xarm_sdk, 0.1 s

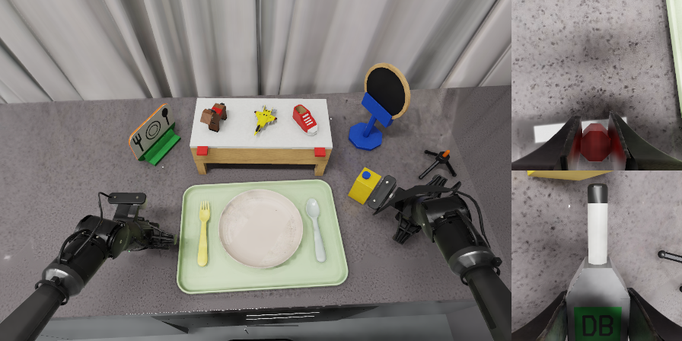R 308 -353 66, 47 -24 -85, 67 -53 52, 38. L 264 241 24, 35 -2 -94, -10 -100 -1, 18. Camera 4 -2 722, 53 0 -85, -2 -100 -1
right.set_servo_cartesian([308.0, -352.9, 65.7, 148.5, -5.0, 54.7])
right.set_gripper_position(323)
left.set_servo_cartesian([263.7, 241.1, 24.4, -179.2, -20.7, -5.9])
left.set_gripper_position(155)

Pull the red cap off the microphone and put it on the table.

right.set_gripper_position(0)
left.set_servo_cartesian([262.9, 239.1, 20.6, -179.9, -20.6, -5.2])
left.set_gripper_position(0)
